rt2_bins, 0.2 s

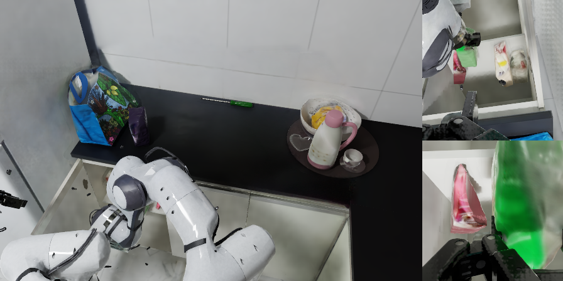R 479 218 -287, 81 -19 -56, 22 97 -1, 48. L 206 451 166, 44 -17 -88, 34 94 -1, 88. Camera -384 -193 1058, 70 5 -71, 6 -100 0

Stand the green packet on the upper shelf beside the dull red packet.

0 149 124 128 128 129 128 227 128 128 128 128 128 128 0
